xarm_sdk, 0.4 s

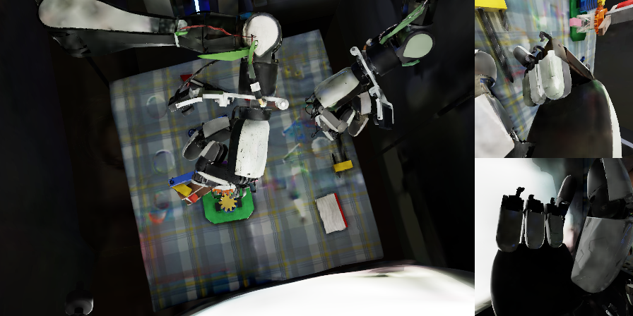R 501 -85 271, 2 -48 -88, -100 -4 -1, 21, tips 39 99 71, 40 52 76, 22 77 8, 37 76 -6, 51 75 -20. L 452 226 34, 26 1 -97, 2 -100 0, 26, tips 45 -95 68, 42 -42 69, 27 -70 9, 41 -69 -5, 55 -66 -17. Camera 666 -52 1104, -19 5 -98, 23 97 0
right.set_servo_cartesian([501.2, -85.3, 271.1, -179.5, -28.8, -88.1])
right.set_gripper_position(191)
right.move_thumb(39.1, 98.8, 71.1)
right.move_index(40.5, 51.8, 76.0)
right.move_middle(21.8, 77.4, 7.5)
right.move_ring(37.4, 75.9, -5.5)
right.move_little(51.2, 75.0, -19.6)
left.set_servo_cartesian([452.3, 226.0, 34.1, -179.9, -15.1, 1.1])
left.set_gripper_position(227)
left.move_thumb(44.6, -95.1, 67.7)
left.move_index(42.3, -42.2, 68.9)
left.move_middle(26.6, -70.1, 8.6)
left.move_ring(41.1, -68.6, -4.9)
left.move_little(55.0, -66.2, -17.4)

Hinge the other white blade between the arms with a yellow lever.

right.set_servo_cartesian([500.5, -84.9, 267.4, -179.6, -28.9, -88.3])
right.set_gripper_position(255)
right.move_thumb(39.2, 98.5, 71.0)
right.move_index(40.5, 52.4, 75.8)
left.set_servo_cartesian([454.0, 225.5, 21.2, -179.7, -15.0, 1.4])
left.set_gripper_position(278)
left.move_thumb(44.6, -94.3, 67.6)
left.move_index(42.3, -42.3, 68.9)
